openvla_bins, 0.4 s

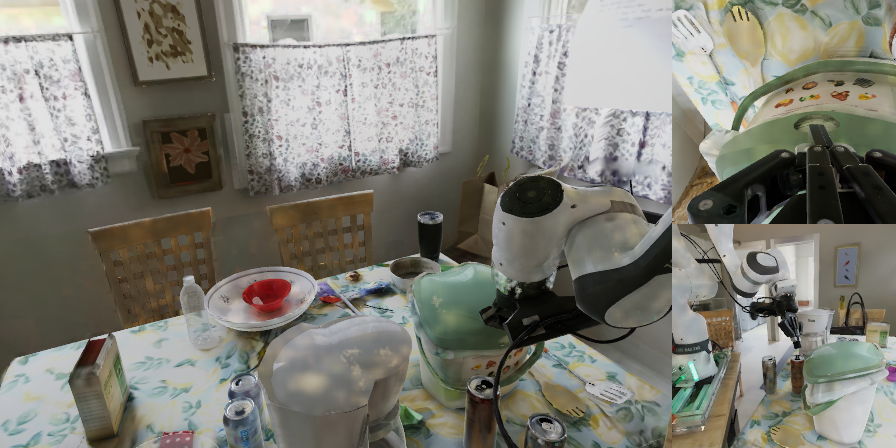R 322 187 765, 25 64 73, -95 31 4, 0. Camera 710, -7 -93 -37

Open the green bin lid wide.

133 138 133 131 128 127 0
